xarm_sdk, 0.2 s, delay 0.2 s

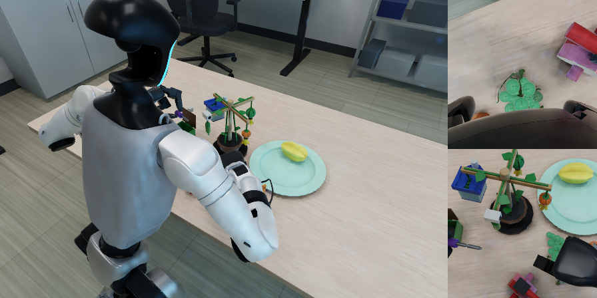R 179 -67 55, -11 4 -99, 20 98 2, 95, tips -40 25 131, -44 135 125, -59 42 53. L 217 159 184, 28 -81 -52, 83 -7 55, 13, tips 23 74 116, 24 95 119, 54 44 49. Camera -220 -413 694, 55 48 -68, 66 -75 0
right.set_servo_cartesian([179.5, -66.5, 55.1, 178.8, -6.9, 168.6])
right.set_gripper_position(850)
right.move_thumb(-39.9, 24.7, 130.9)
right.move_index(-44.3, 135.3, 124.8)
right.move_middle(-59.1, 42.1, 53.0)
left.set_servo_cartesian([216.7, 159.2, 184.2, 133.4, 40.6, 50.7])
left.set_gripper_position(113)
left.move_thumb(23.4, 74.4, 116.4)
left.move_index(23.8, 95.3, 119.0)
left.move_middle(54.4, 44.2, 48.6)

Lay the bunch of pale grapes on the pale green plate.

right.set_servo_cartesian([199.3, -63.8, 65.7, 180.1, -0.4, 172.3])
left.set_servo_cartesian([216.8, 159.4, 184.0, 133.4, 40.6, 50.8])
left.set_gripper_position(0)
left.move_thumb(23.6, 73.5, 116.7)
left.move_index(23.9, 95.4, 119.1)
